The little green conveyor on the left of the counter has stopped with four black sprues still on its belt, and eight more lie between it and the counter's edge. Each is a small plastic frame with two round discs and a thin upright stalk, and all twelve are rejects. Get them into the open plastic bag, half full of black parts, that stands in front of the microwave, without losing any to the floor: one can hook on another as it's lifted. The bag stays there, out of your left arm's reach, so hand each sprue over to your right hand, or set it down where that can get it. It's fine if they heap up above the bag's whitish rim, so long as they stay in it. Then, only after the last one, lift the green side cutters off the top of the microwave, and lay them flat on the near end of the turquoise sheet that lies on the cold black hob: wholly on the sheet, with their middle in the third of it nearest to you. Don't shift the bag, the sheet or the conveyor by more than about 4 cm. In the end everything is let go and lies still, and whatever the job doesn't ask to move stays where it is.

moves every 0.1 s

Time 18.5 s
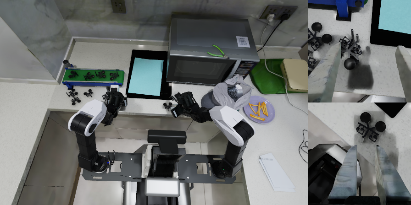C563 R526722356461575553581500559024 L447721374503558581600496500064

R498510501 L491501500
R498511501 L492501500500498500500
R498510501 L491501500500497501500
R499508500 L494501500
R500505499 L496501499
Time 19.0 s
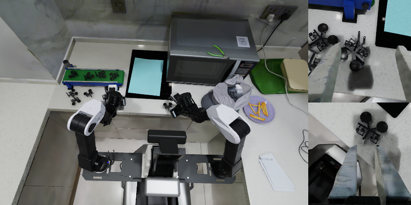C563 R526725357461576553581500559024 L445721374501557582600495502064

R500503499 L497501499
R500502499 L498501499
L498501499
L498501499
L498501499
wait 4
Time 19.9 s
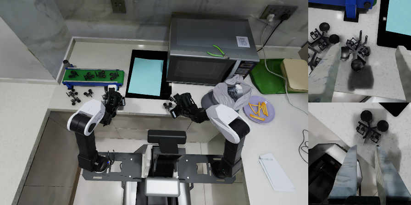C563 R526726357461576552581500559024 L444721374500558582600496503064

R497505502 L501504503500494499462
R495510503 L501507505500488498462
R494515504 L504514509499487498476
R494517504 L504515513500488498495
R496512503 L504511509500493499500
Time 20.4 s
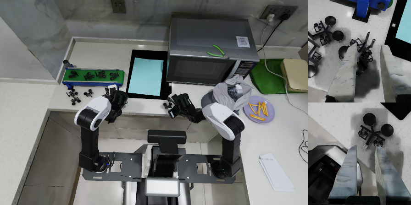C563 R523730358461576552580500560024 L443726377485558580597494523027

R497510502 L503510507
R497509503 L501508508501499499500
R496508503 L500509509
R497508502 L500508507500499500500
R498505502 L500504506
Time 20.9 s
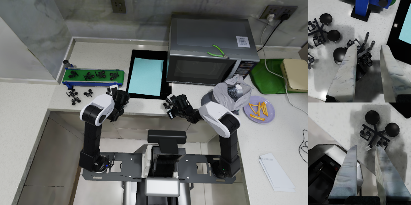C563 R522734359461577551580500560024 L443730380483558579597494525027

R498504502 L500503506
R497504503 L500504506
R497504503 L499506506
R498504503 L499506505
R498502502 L500503504
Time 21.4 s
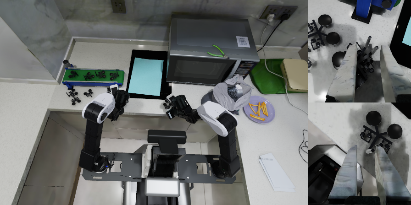C563 R521736359461577551580500560024 L442733382482558579596494526027

R499501502 L501500502
R499499502 L501498502
R499499502 L501499502
R499499501 L501499502
R500499501 L501499501
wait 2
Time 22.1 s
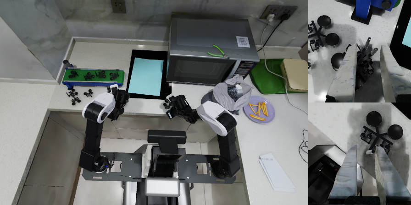C563 R521737360461577551580500560024 L442733382482558580596494526027

R500499501500500500475 L501500500500500499473
R500499501500500500475 L501500500500500500473
R500499500500500500489 L500500500500499500487
hold
hold
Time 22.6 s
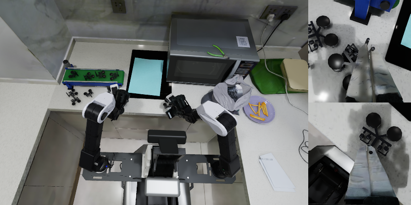C563 R521736360461576552580500560004 L443733382483558580596493526003

hold
R500494500 L500492500
R500488500 L500484500
R500480500 L501473501
R499473502 L501469502
R498472502 L500471502
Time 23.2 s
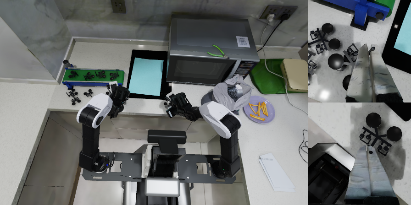C563 R521731359462578550580500560004 L443724382482559579596494526003

R498474502 L499475501
R498484501 L499486500
R498491501 L500494501
R499497500
hold
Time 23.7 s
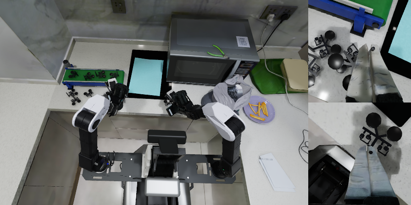C563 R521726360462577551580500560004 L443719382482558580596493526003

hold
R508494502500502500497 L507501499499503501497
R517489503500504500497 L514502497499506501497
R525481505501506501497 L522503496499509500497
R529477506501507501497 L527503496499511501497
R531476506501508501497 L528503496499511501497
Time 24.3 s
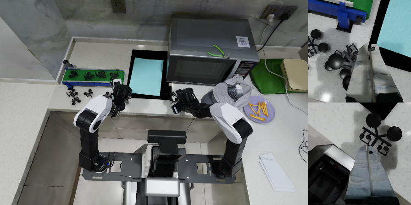C563 R530720361466577554584500554004 L451719381491558581599494515003

R531475506501508501497 L528503495499511501497
R531475506501508501497 L528504495499511501497
R532475506501507501497 L528504495499511501497
R531474507502507501497 L528504495499511501497
R531474507502508501497 L528504495499510501497
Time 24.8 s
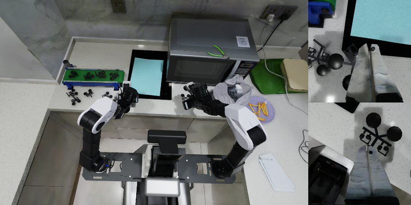C563 R544712362472578557590500543004 L463721379504560580600496498003

R531474506502508501497 L528504495499510501497
R531475506502507501497 L528504495499511501497
R531475506502507501497 L528503496499511501497
R531475506502507501497 L528503496499511501497
R532477506501507501497 L528503496499511501497
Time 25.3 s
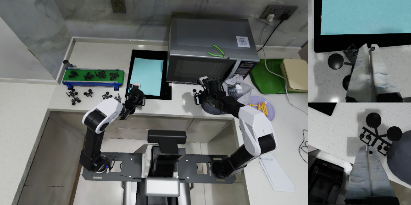C563 R560701364480577560595501531004 L477723376518562577598498478003

R533479506501508501497 L528504495499511501497
R535482506501508500497 L528504495499510501497
R536485505501508500497 L528504495499510501497
R537488505501508500497 L528503495499511501497
R537491505501508500497 L528503495498511501497
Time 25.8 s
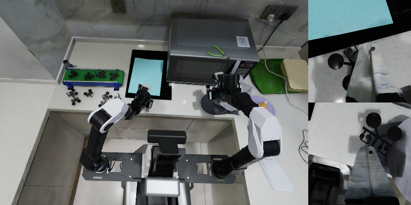C563 R576694366487577563598501519004 L490725374531564571592499461003

R538494505501508500497 L528504495498511500497
R538497505501508500497 L528504496499511500497
R539498504501508500497 L527504496499510501497
R538499504500507500497 L527504495499510501497
R539499505500508501497 L528503495499511501497
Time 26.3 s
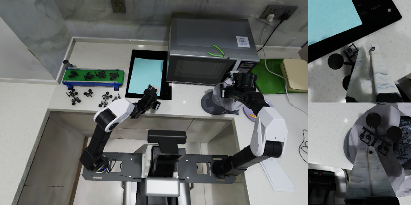C563 R594692368495576565600501507004 L503726371542566562583499444003

R539499505500508501497 L528503495499511501497
R538505504500508500497 L528504495499510501497
R536509504500507500497 L528504495499510501497
R526521503499505500497 L528506495499509501497
R516532502499503500497 L527507496500508500497
